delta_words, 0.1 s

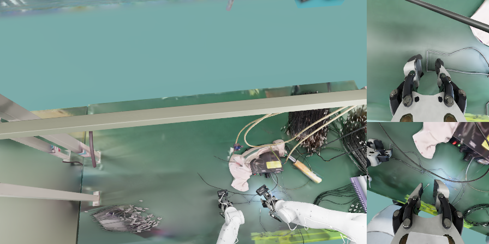R 516 1427 48, -20 93 31, 84 0 55, 25. L 288 1595 37, -8 90 43, 98 0 19, 30. Camera 1628, 0 93 38, 100 0 0

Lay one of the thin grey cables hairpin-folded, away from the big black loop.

R right 0 tipaway 0 open 1 L down 6 near 1 tipnear 1 cw 1 close 1
